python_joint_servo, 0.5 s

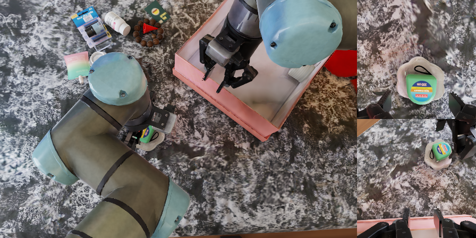R joints 85 -77 93 -93 -80 38, 521 -115 190, -21 20 -96, 69 73 0, 37. L joints 51 -85 120 -126 -90 -106, 439 66 91, 0 1 -100, -93 38 0, 83. Camera 299 -12 702, 25 -3 -97, -4 -100 2
right.servo_j([1.485, -1.343, 1.627, -1.626, -1.399, 0.661])
right.gripper.move(0.037)
left.servo_j([0.889, -1.475, 2.102, -2.205, -1.568, -1.855])
left.gripper.move(0.083)

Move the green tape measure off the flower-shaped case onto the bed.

right.servo_j([1.484, -1.345, 1.627, -1.626, -1.397, 0.661])
right.gripper.move(0.038)
left.servo_j([0.885, -1.431, 2.139, -2.286, -1.567, -1.858])
left.gripper.move(0.082)
